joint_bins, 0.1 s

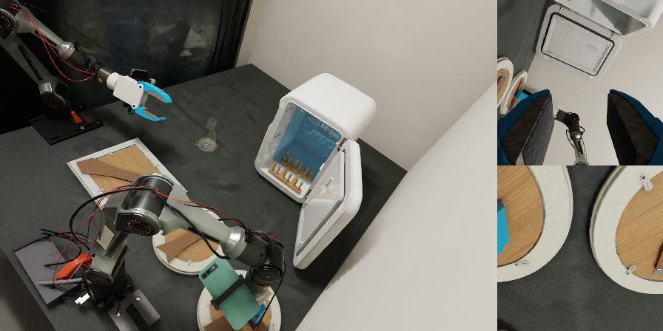R joints -56 102 -73 -1 65 -95, 288 -570 45, 16 2 -99, -22 97 -1, 69. L joints 52 64 -20 51 -53 -15, 277 60 227, 54 -84 -1, 36 22 91, 49. Camera -44 -707 863, 52 50 -69, 83 -50 27

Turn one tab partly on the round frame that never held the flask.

128 124 129 129 127 130 113 128 128 128 128 128 128 80
